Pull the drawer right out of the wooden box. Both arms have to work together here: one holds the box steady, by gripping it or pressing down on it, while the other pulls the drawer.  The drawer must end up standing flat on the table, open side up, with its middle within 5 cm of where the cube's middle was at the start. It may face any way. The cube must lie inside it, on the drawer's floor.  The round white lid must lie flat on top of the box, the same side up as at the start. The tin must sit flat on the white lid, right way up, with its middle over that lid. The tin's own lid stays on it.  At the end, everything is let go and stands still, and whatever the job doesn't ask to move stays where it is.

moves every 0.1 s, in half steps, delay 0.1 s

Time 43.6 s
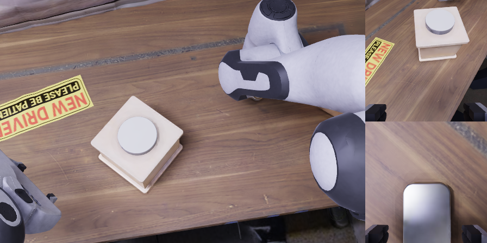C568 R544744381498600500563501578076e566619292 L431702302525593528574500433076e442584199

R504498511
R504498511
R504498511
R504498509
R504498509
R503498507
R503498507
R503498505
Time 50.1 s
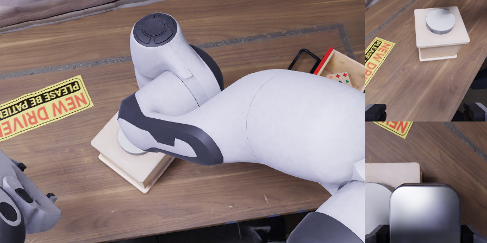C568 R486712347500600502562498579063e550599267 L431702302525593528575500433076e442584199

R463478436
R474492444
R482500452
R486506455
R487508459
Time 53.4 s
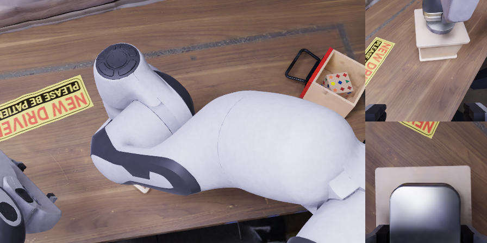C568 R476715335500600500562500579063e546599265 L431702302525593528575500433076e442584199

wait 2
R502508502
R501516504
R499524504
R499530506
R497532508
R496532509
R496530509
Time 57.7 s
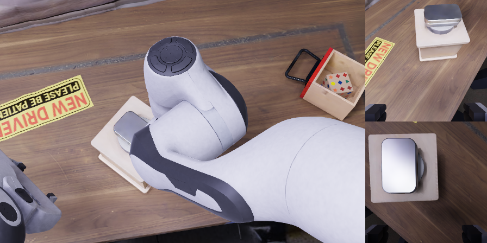C568 R499701330502600501563497578077e558589248 L431702302525593528575500433076e442584199

R505496495495498505500
R505496495495498505500
R503496496497496506500
R505496497497496504500
R503496496497496504500
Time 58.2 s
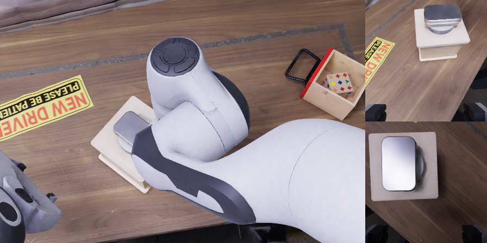C568 R499701330502600501563498578077e558588247 L431702302525593528575500433076e442584199

R503496496
R503496496
R503496496
R503496496
R505496497
R504496499
hold
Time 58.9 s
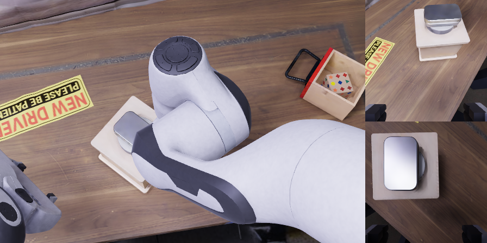C568 R499701330501600500562499578077e559588247 L431702302525593528575500433076e442584199

hold
hold
hold
hold
hold
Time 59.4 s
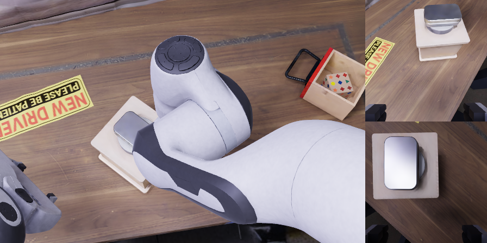C568 R499701330500600500562500579077e559588247 L431702302525593528575500433076e442584199

hold
hold
hold
hold
hold
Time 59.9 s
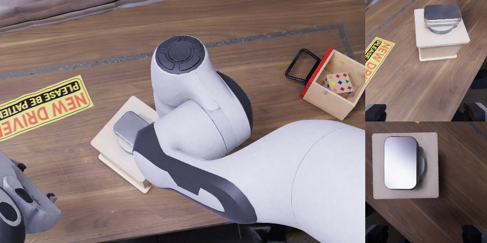C568 R499701330500600500562500579077e559588247 L431702302525593528575500433076e442584199

hold
hold
hold
hold
hold
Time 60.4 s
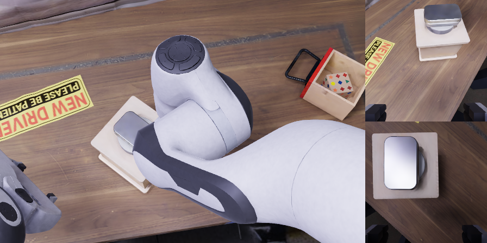C568 R499701330500600500562500579077e559588247 L431702302525593528575500433076e442584199

done
